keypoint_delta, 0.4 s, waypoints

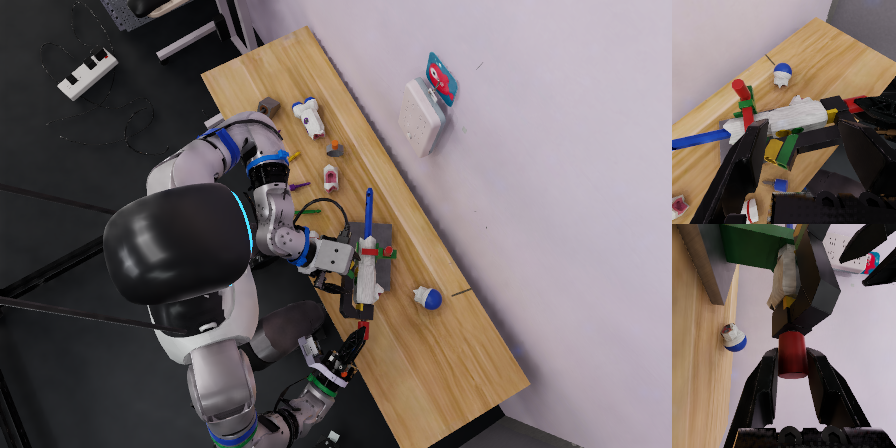R 52 965 54, 58 -11 81, -20 -98 1, 22. L 28 892 155, 74 64 -22, -30 1 -95, 60. Camera 1067, 0 96 27, 100 0 0

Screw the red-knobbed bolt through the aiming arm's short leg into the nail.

R500463504480543501512589499 L500499501498500494502502502
